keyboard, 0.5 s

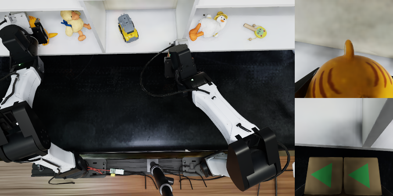R 115 752 343, -7 73 68, 100 1 8, 49. L -422 688 458, -26 32 91, 96 4 26, 59. Camera 880, 1 97 25, 100 -1 0

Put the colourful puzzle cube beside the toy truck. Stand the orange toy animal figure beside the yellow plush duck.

R> a56 f3 w102 x27 L> a1 f4 x18
